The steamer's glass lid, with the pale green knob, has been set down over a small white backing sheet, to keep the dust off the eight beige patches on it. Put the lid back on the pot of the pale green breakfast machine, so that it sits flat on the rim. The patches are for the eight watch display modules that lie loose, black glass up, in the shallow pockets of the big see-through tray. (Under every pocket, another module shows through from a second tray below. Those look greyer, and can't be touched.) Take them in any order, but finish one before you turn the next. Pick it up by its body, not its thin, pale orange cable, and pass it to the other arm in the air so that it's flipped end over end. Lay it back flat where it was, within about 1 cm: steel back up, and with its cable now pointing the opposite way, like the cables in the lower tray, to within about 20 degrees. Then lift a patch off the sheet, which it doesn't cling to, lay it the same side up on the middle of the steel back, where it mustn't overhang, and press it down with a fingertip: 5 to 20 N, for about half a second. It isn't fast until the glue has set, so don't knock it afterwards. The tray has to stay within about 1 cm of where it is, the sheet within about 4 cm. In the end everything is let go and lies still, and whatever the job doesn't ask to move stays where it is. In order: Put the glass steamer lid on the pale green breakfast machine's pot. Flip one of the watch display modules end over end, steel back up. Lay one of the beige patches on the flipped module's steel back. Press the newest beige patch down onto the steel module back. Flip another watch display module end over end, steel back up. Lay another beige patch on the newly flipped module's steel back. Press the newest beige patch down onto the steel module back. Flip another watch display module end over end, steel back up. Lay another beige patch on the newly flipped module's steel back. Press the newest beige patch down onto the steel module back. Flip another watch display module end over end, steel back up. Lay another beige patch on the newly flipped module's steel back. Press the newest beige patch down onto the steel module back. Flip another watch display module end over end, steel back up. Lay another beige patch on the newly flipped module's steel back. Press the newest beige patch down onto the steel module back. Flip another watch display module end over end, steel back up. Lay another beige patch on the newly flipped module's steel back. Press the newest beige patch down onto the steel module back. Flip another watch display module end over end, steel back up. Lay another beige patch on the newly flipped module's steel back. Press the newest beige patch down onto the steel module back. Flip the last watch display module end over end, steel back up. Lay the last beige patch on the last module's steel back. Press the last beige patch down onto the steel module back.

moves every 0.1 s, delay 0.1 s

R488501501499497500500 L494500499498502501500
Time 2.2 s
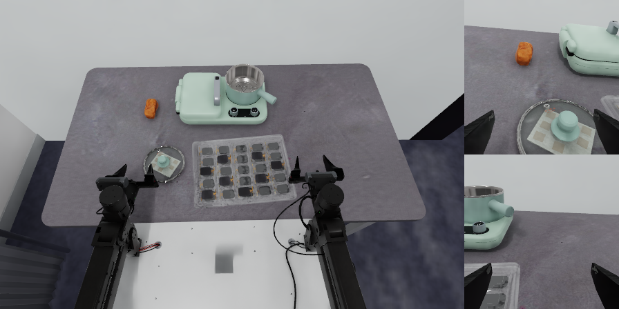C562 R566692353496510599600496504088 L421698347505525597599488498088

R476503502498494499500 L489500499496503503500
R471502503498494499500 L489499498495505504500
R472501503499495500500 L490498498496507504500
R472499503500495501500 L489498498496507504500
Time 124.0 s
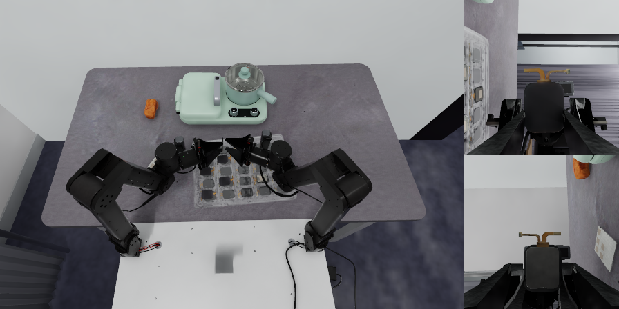C562 R493688362408502540501600497054 L492688360591503542502400503034

R495497504502502501500 L499494501502499499500
R494497504502502501500 L499496501
R495495504502502501500 L499498501
R498496504502502501500
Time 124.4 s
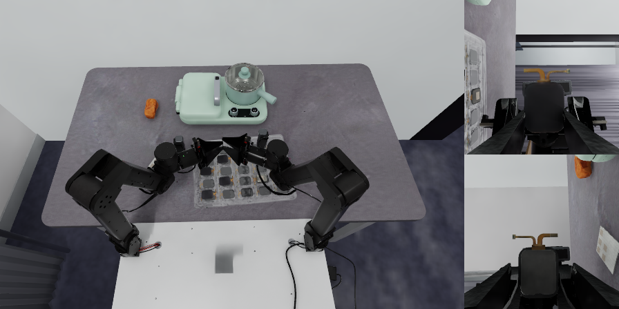C562 R491687362408501540500600498054 L492687360590502543501400501034

R500497503502502501500
R501497502502502501500
R501496502502502501500
R501496502502502501500
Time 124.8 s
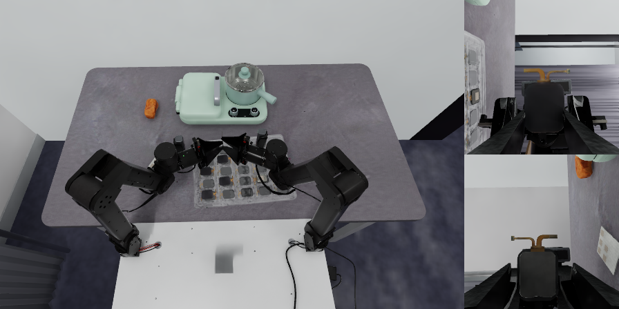C562 R491687363408501540501600497054 L492687360590501543501400501034

R501497502
R501498501
hold
hold
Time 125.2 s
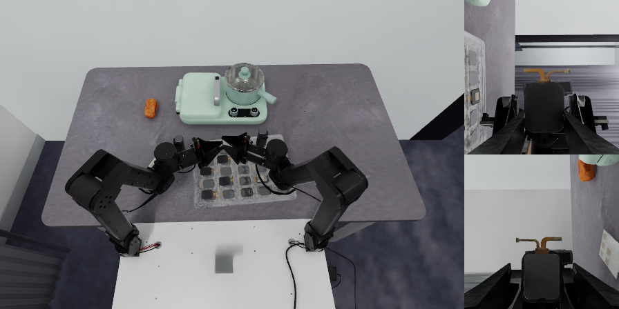C562 R491687363409500541500600499054 L492687360590501543501400501034

hold
hold
R500501500500501500472
R500500500500500500472
R500500500500500500484
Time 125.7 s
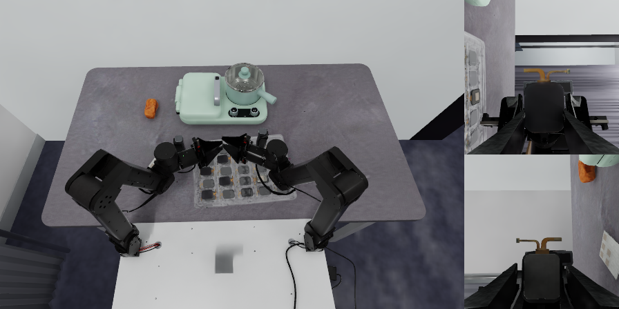C562 R491687363409500542500600499033 L492687360590501543501400501034

R500500500500500500494
R500500500500500500494
R500500500500500500494
R500500500500500500504
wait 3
L500500500500500500514
L500500500500500500512
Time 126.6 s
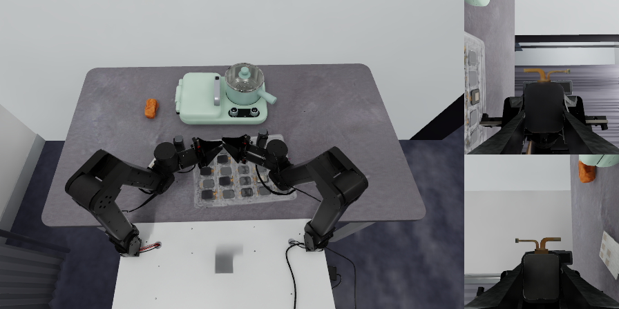C562 R491687363409500542500600499033 L492687360590501543501400501037

L500500500500500500508
hold
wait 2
L489501497
L478502494501500501500
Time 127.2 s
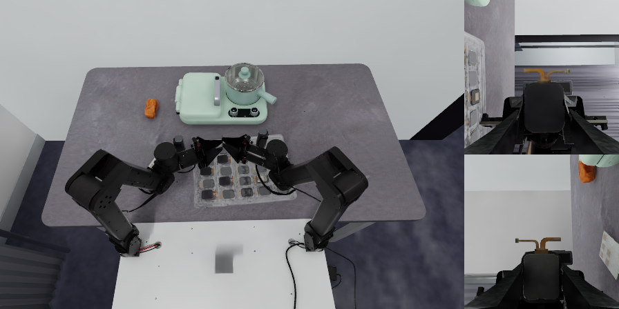C562 R491687363409500542500600499033 L491687360590501543501400501044

R503504496505495495500 L474505494503502507500
R507509492510490491500 L476509494504505513500
R508512489513487488500 L478516495504506518500
R508513487514486487500 L478521495503507520500
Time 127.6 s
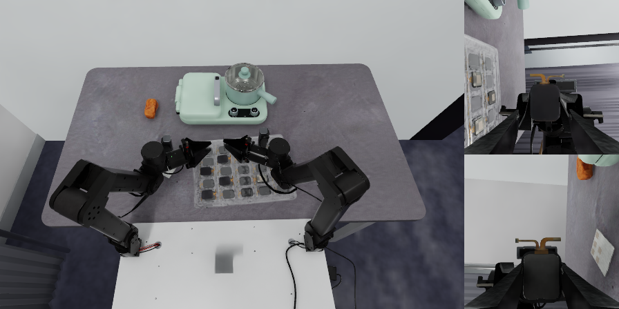C562 R493689362406504534508599509034 L480689359590512543514401497044

R508512486514486487500 L478520496504507521500
R508512487514486487500 L479519496505507521500
R508513487513485487500 L479519496505507520500
R509513488513485487500 L478519496505507520500
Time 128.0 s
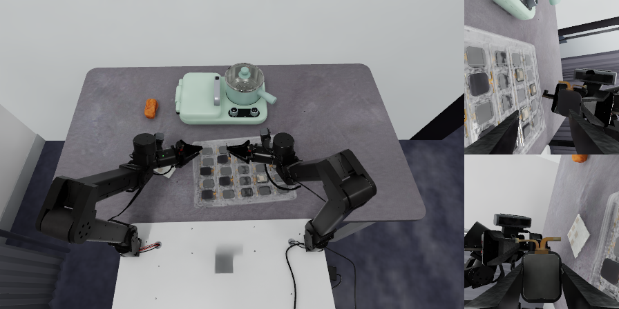C562 R496693358403514521519595526034 L472695359587530538536407491044

R509514487513486488500 L477518496505507520500
R509514486514486488500 L477517496505507520500
R510513486514485488500 L476517497505507521500
R510512487514485488500 L476517498505507521500
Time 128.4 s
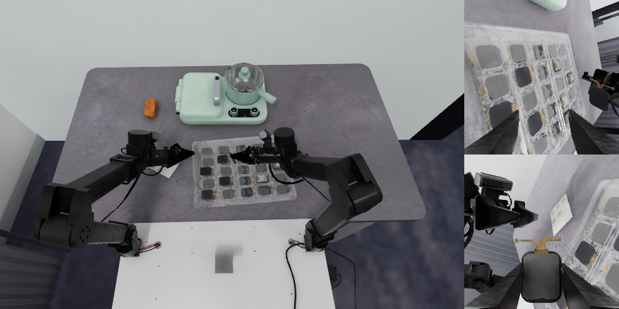C562 R500698353404528506527583548034 L462702358578552534560422482044

R510513486513485488500 L476517498505506520500
R510513486513485488500 L476517498505506520500
R511512486513486488500 L476516498505506520500
R512513487513486487500 L475516499505506520500
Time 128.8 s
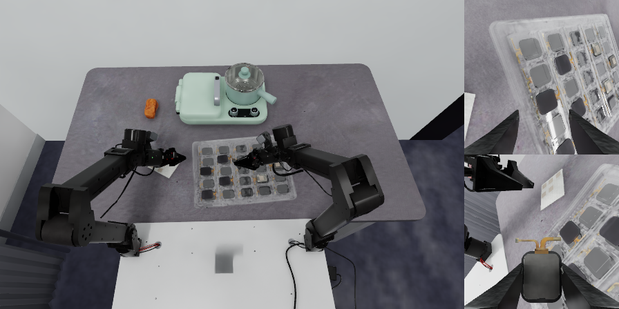C562 R504703349409542496529569567034 L453708357565569532576441473044

R512514487513486487500 L475516499505506520500
R511514487513486487500 L475515500505506520500
R511514487512486487500 L476514500505506520500
R510513487512486488500 L476514500505505520500
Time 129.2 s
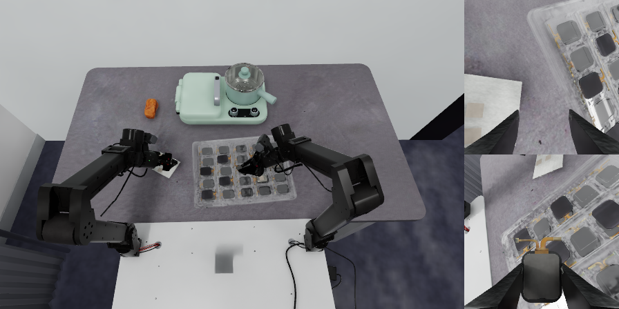C562 R508708345419558490526551582034 L443714357547582533586465464044

R511512487512486488500 L475514500505505520500
R511511487512486488500 L475515499504505520500
R510510488512486488500 L475515500504505520500
R510510489512486488500 L475514500505505519500
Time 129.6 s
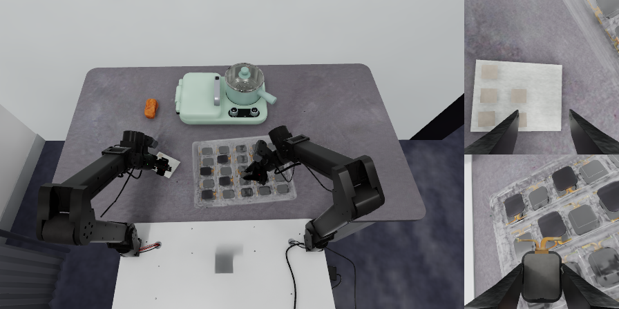C562 R513713342431571487517533593033 L434720357527590535590490457044

R507506492507491492500 L485508501504504512500
R507506491507491492500 L495502501502502505500
R508509489509489491500
R510510488510488489500
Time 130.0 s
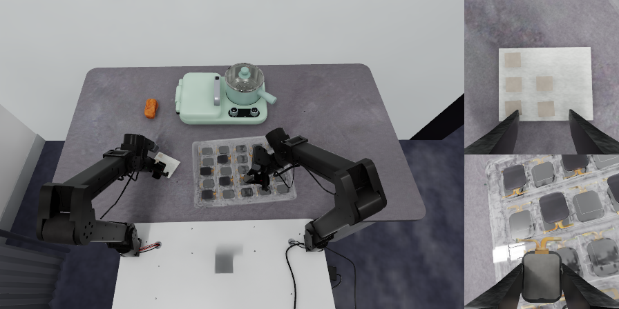C562 R515716339441580489507518598033 L430722357518591537589501454044

R509509489508490490500 L502499500
R507507491507492492500 L502499500
R505505493503495496500
R504503494503495496500
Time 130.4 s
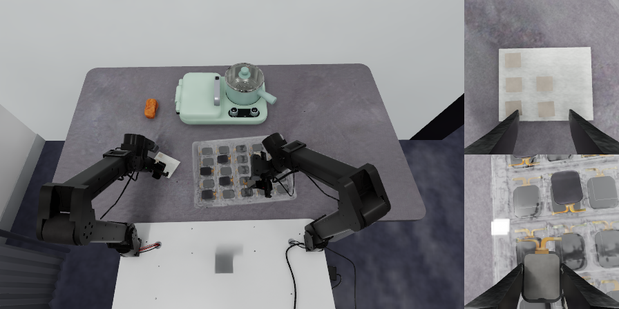C562 R518719337451587493497507600034 L430722357518591537589502454044

R504503494503495496500
R505504493504494495500
R505505492504494495500
R503504493503495496500
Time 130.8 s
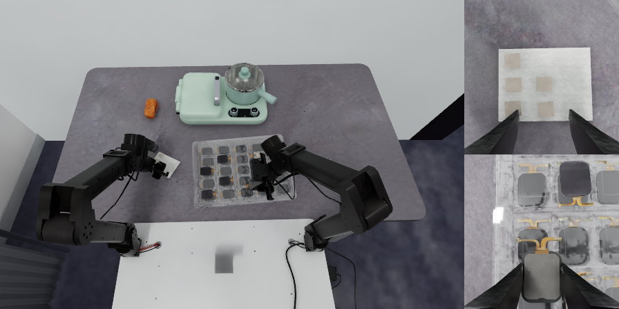C562 R520720336456589495491501600034 L430722357518591537589501454044

R502502496501498498500
R501500497
R500499497
R500500496
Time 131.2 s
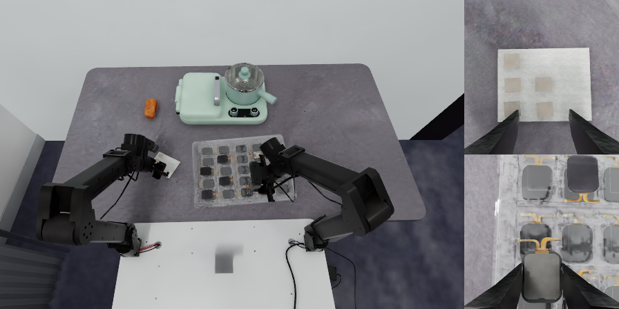C562 R521721336458591496488498599034 L430722356518591537589501454044

R500500496
R500500497
R500499498
R499499498
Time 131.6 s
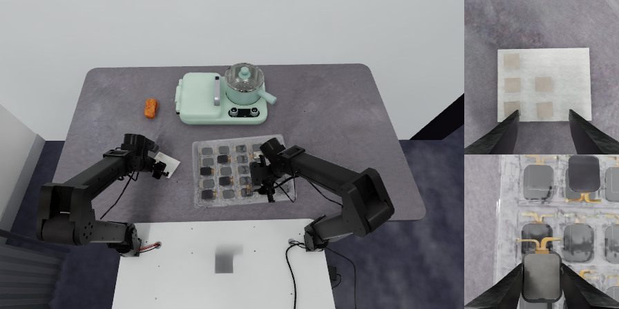C562 R521721335458591496488499599034 L430722356518591537589501454044

hold
hold
hold
hold
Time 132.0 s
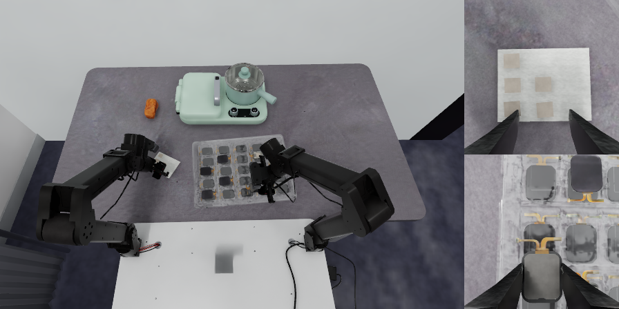C562 R521721335458591495488500599034 L430722356518591537589501454044

R491503500 L503505507500499500484
R484506500 L506508512500499500484
R486506501 L505507512500499500490
R489506503 L502506511
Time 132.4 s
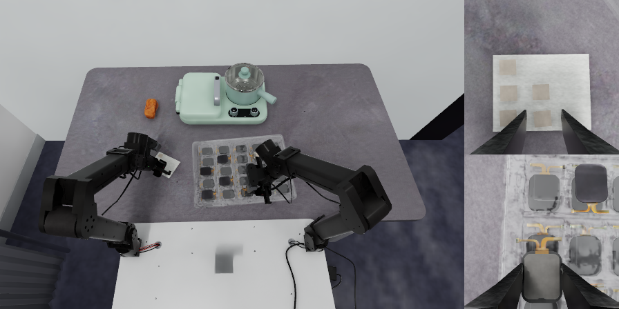C562 R516722333458590494487501599033 L432724359519591536589500454030

R490507503 L501507509
R491508503 L502507508
R492506503 L501506508501498501500
R496504503 L500504506
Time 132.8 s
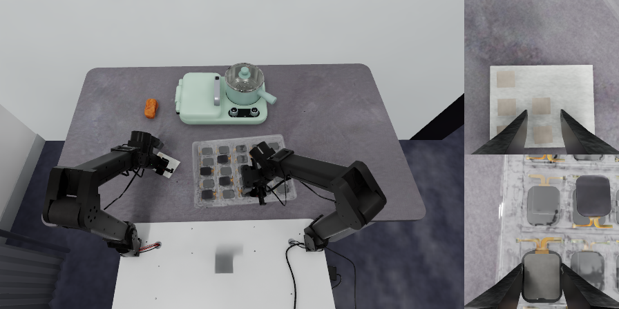C562 R513724333458590494487501599034 L433726361519591536589499454029

R498505503 L499505504
R499508503 L498506503
R499510503 L498508502
R500510502 L498508501
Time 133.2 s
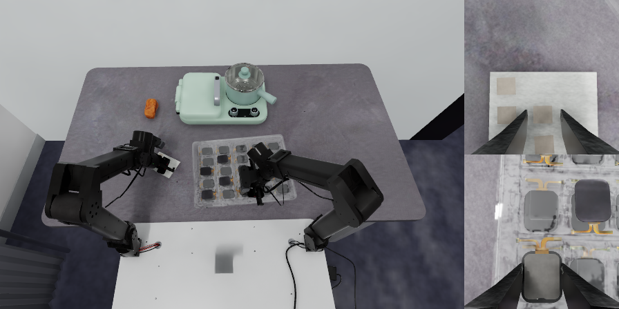C562 R512726334457590494488500599034 L434728363519591537589500455029

R501507502 L498506500
R501504501 L498504500
R502503501 L498503500
R502503501 L498503499
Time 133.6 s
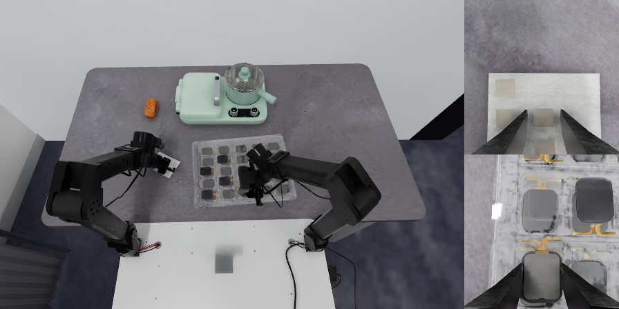C562 R511727334457590494488500599034 L434729363519591537589500455029

R502503502 L498502499
R502503502 L498502499
R502502501 L498502500
hold
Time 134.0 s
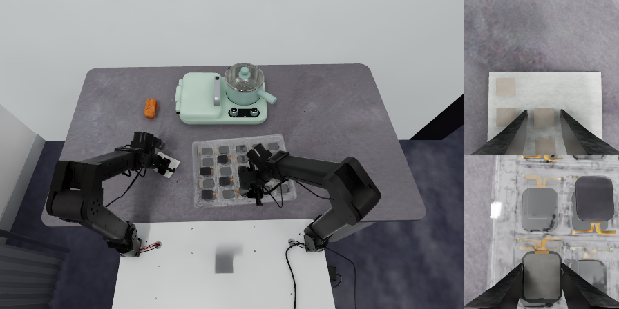C562 R512728334458591495488500599034 L433729363518591537590500456029

hold
hold
hold
R500500500500500500514 L499501499500500500480
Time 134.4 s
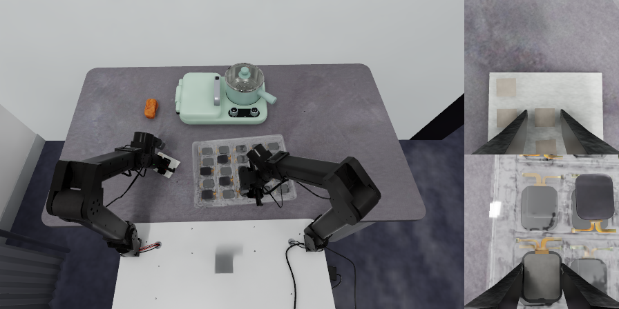C562 R512728334458591495488500599034 L433729363518591537590500456029

R500500500500500500507 L499501499500500500480
L499501498500500500489
L499501498499500500494
L499501498499500500494
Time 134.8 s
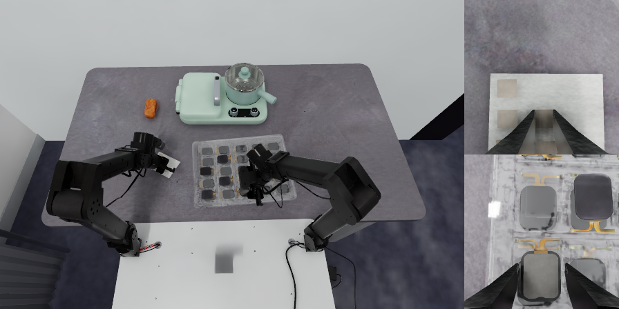C562 R512728334458591496488499599041 L433729363518591538590501456016

L499501498499500500494
L500500499499500500504
R499497498 L500497499
R498493498 L501493500
R503481502501506503500 L505481499500507500500
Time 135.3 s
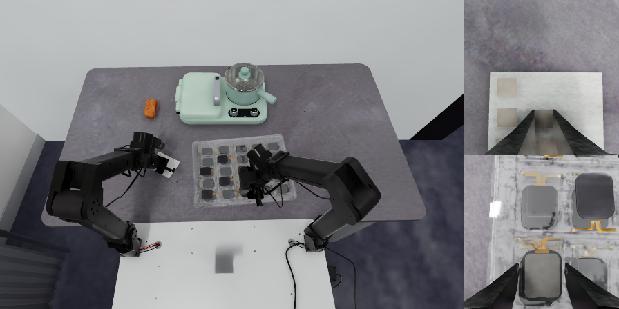C562 R512727334458591495488500599040 L433729362518592535590500456016

R509470506501512506500 L510469501502513500500
R517474511500513506500 L521474497503515499500
R522483511499510504500 L529487491501514498500
R525488511499508503500 L533495489501512498500
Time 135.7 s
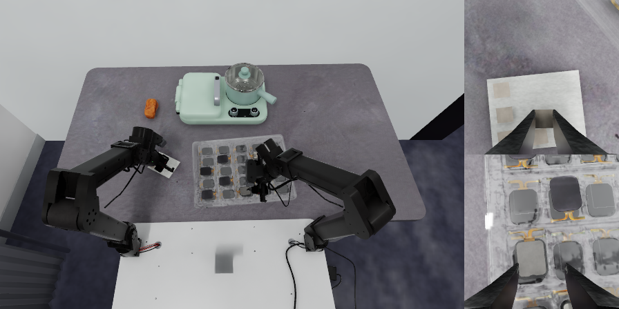C562 R516719337453588503501498600040 L437722361521592533583501444016

R524487512500506504500 L532495491502511498500
R524487512500506504500 L532495492502510498500
R523486513501505505500 L531495492502510498500
R523485514501505505500 L531495492502510498500
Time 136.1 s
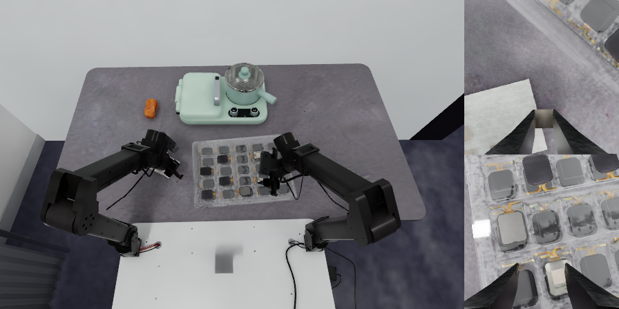C562 R528715343450586508513499599040 L449721355527592528573500431016

R523485514501506505500 L532495492502510498500
R523485514501506504500 L532495492502509498500
R522485514502506504500 L532494492502509498500
R522485514502505505500 L532494493502509498500
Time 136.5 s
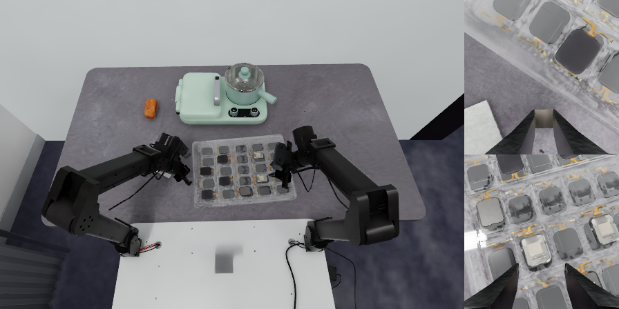C562 R537710349448584514523498597040 L460721351530592524563500422016

R523485514501505505500 L532494493502509498500
R523485514501506505500 L532494492502509498500
R523485513501506504500 L532494492501510498500
R523486513501506504500 L533495491501510498500
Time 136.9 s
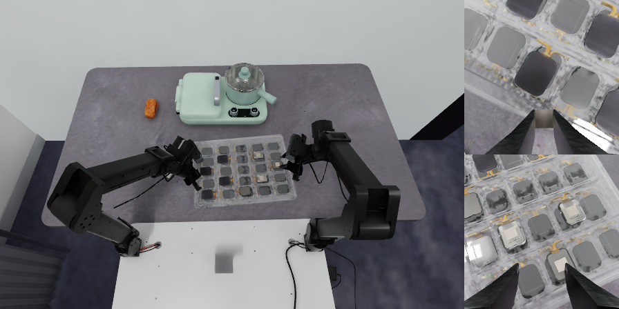C562 R547705355445581519532499595040 L471721347533592520552500415016

R523486514501506504500 L533495490501510498500
R513490508500503503500 L533495490502510498500
R503494503 L533494491502509498500
R498497500 L533494491501510498500
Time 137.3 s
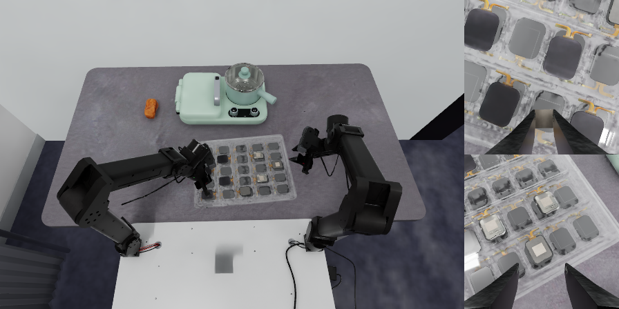C562 R553702359445580523537499593040 L480721343535592516542500409016

R498497500 L533494491501510497500
R498497501 L533495489501510497500
R498497501 L534495488501510497500
R499498501 L532495489501510497500
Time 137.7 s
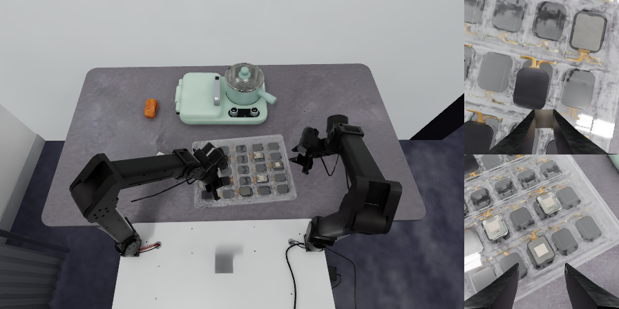C562 R553702358444580522537500593040 L491720339537592512530501405016

L528495491500509498500
L524495492500507498500
L516496495500505497500
L514496496500504497500
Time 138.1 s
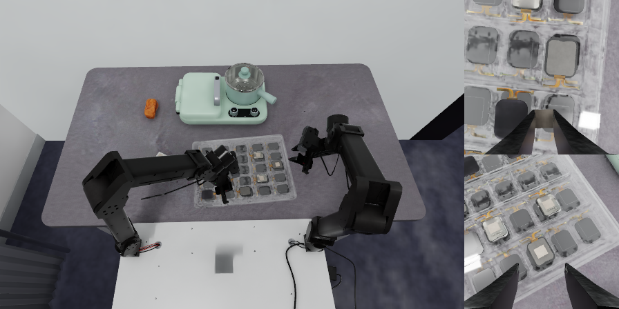C562 R553702359443579522537500593040 L499720336538592509520501402016

L515496496500504497500
L516495495500504497500
L515495496500504497500
L514496496500504497500
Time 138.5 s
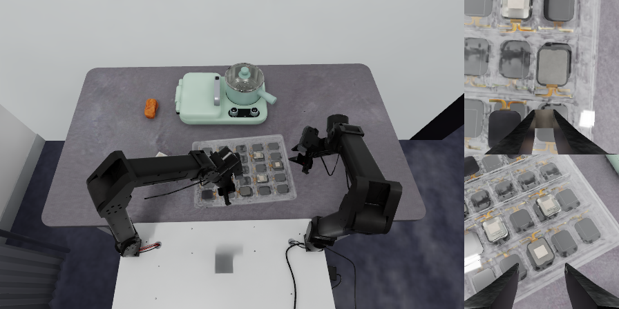C562 R553702359443579522537500593040 L502720335538592507517501401016

L514496496500504497500
L514496496500504497500
L512495497500503497500
L509496498500502497500
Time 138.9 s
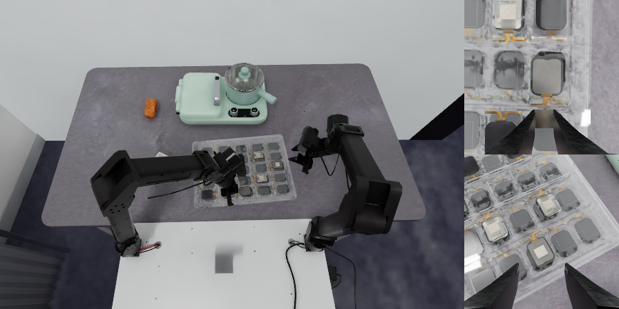C562 R553702359443579522537500593040 L504720334539592506514501401016

L507496498
L507496499
L507496499
L507496499
L506497499
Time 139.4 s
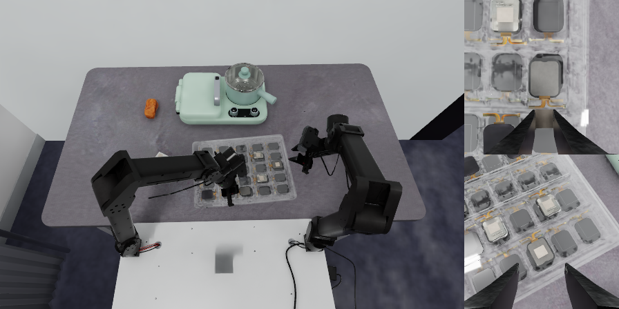C562 R553702359443579522537500593040 L505719334539592506513501401016

L504498500
L502499500
hold
hold
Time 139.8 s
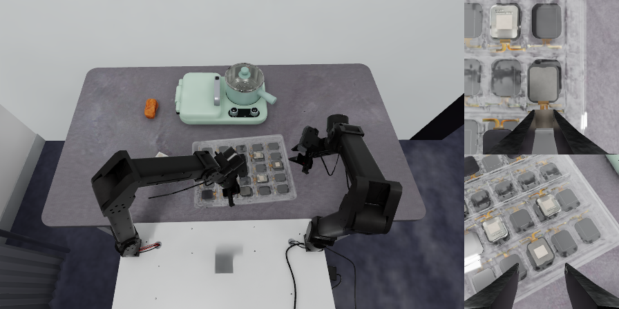C562 R553702359443579522537500593040 L506719334541591506512501401016

hold
L508503501
L515506501
L513506501500500501500
L509506502
L507507503500500501500
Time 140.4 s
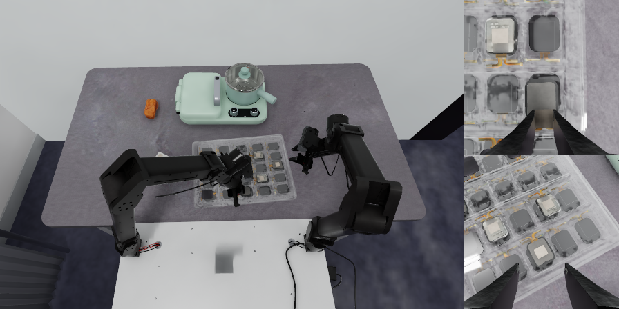C562 R553702359443579522537500593040 L511720334541591505511500401016

L506508502
L506507502
L504506501
L502508501
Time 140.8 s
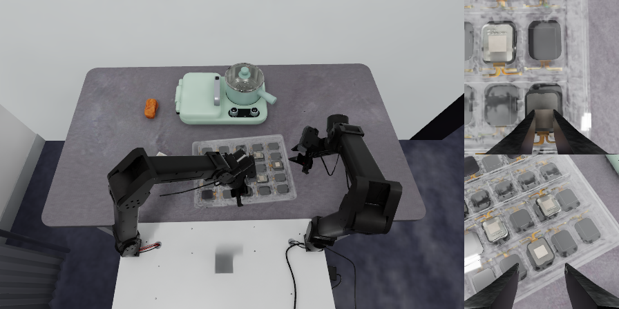C562 R553702359443579522537500593040 L514723334541591504510500401016

L501509501
L499508501
L498506501
L498503501
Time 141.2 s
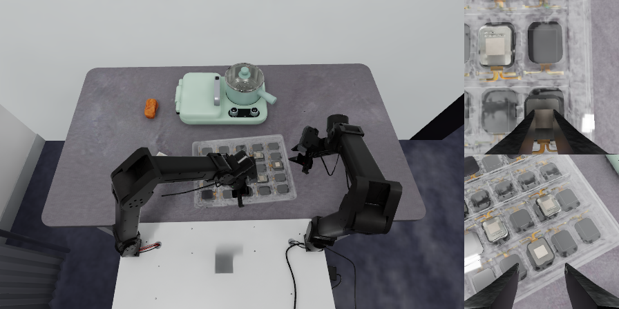C562 R553702359443579522537500593040 L514725334541591505510500401016

L498503501
L497503501
L497503501
L498502501
L499501501
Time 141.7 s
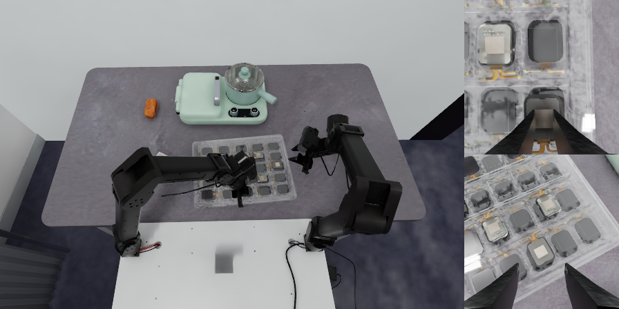C562 R553702359443579522537500593040 L514725334541591505511500401016

hold
hold
L499501500500500500514
L499500500500500500508
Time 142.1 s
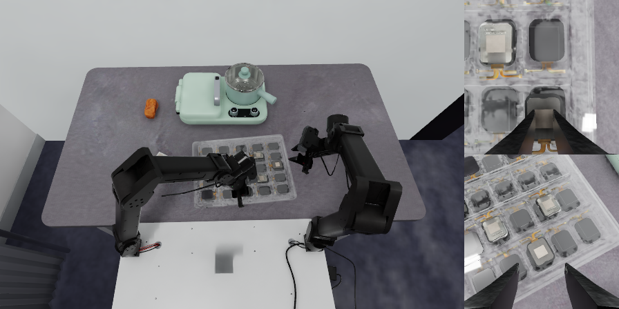C562 R553702359443579522537500593040 L514726334541591505511501401019

hold
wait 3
L500496500
L500492500
L499493506507500500500
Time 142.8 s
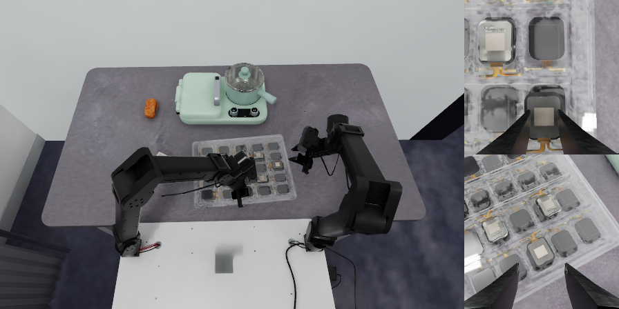C562 R553702359443579522537500593040 L514725334540591505511500401024

L499495513514500501500
L500501509511501501500
L501503504505501500500
L498508499501501501500
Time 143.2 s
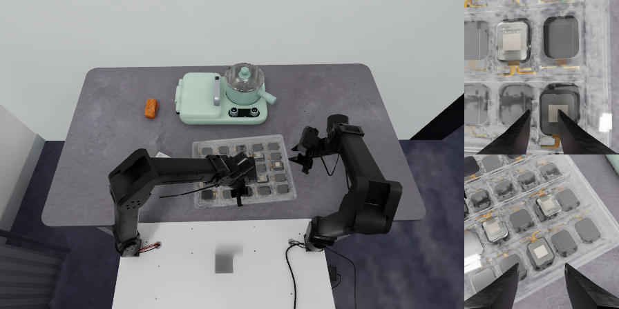C562 R553702359443579522537500593040 L513725338539591515511512401024

L494513496499501503500
L493515495498501504500
L493514495498501505500
L493513495498501505500
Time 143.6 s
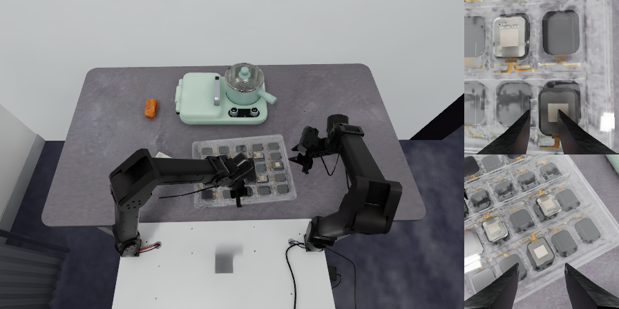C562 R553702359443579522537500593040 L512726337538591515511512401024

L493512496499500504500
L493512495499500504500
L493512495498501504500
L496508496499501503500
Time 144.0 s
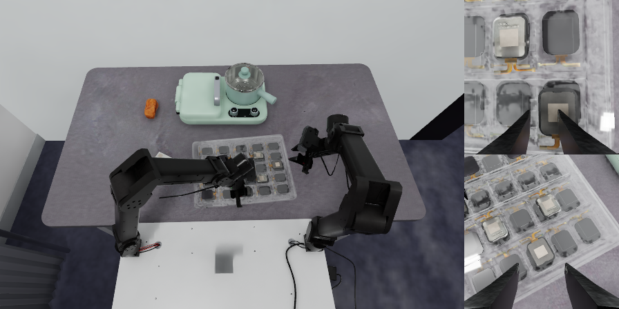C562 R553702359443579522537500593040 L512726337538591515511512401024

L499504498500501501500
L501492499500500500500
L504480501501500498500
L503474501
L504473500
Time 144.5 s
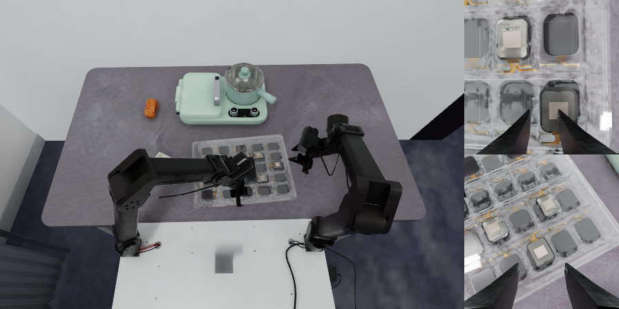C562 R553702359443579522537500593040 L513723338539591516511512401024

L490487501499500500500
L478498503497500501500
L472503505496500501500
L473503504495501500500
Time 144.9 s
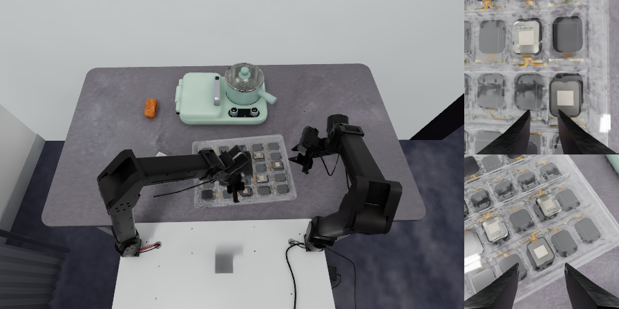C562 R553702359443579522537500593040 L506718340539591515513511401024

L475502503495502499500
L474502504496502499500
L485501501497502499500
L487501500497502499500
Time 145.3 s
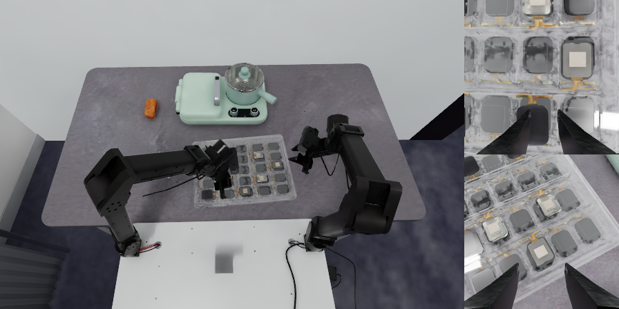C562 R553702359443579522537500593040 L497719342539591511513506401024

L486501500497501499500
L484501502
L492500500
L494500498498502499500
